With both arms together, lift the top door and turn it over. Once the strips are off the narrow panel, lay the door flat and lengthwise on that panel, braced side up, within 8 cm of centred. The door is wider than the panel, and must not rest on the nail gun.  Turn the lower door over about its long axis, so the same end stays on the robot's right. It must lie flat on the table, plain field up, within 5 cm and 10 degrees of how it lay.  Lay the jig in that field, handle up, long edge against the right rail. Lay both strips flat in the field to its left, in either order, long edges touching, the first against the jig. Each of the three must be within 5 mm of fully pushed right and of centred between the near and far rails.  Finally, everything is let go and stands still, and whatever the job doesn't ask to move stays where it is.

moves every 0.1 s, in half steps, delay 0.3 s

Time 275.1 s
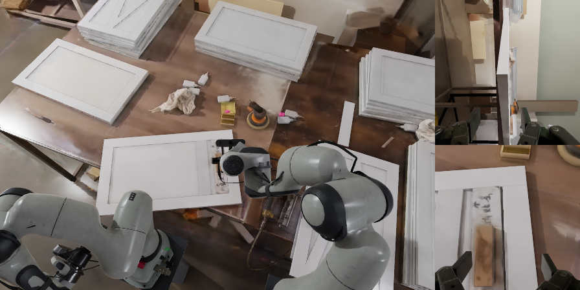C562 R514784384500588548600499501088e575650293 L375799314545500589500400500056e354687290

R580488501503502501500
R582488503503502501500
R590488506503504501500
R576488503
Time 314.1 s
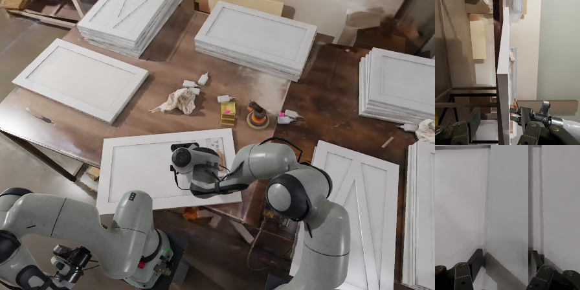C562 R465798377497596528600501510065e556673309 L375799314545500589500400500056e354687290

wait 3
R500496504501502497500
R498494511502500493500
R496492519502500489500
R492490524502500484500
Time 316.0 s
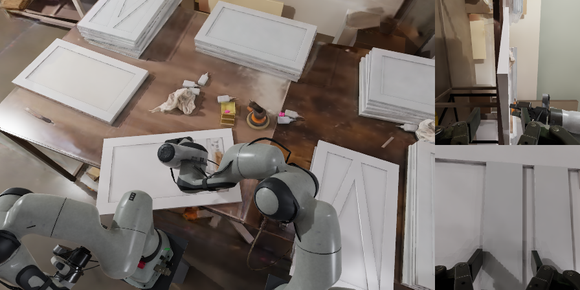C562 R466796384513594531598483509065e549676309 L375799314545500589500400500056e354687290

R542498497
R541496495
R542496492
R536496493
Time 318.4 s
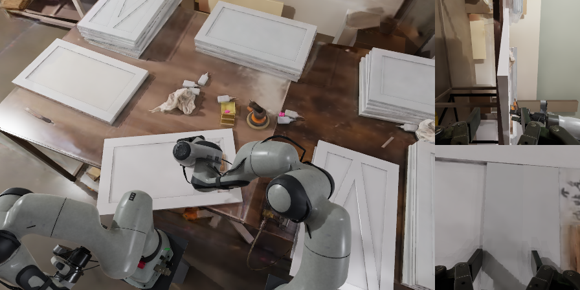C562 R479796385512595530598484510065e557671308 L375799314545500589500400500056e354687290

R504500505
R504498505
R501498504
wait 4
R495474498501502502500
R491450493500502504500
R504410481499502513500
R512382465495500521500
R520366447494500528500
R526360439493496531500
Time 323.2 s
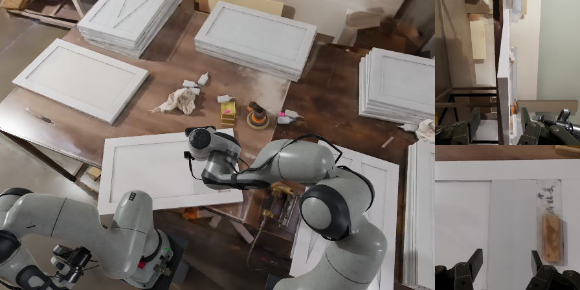C562 R483769380498596528600500510065e571653296 L375799314545500589500400500056e354687290

done
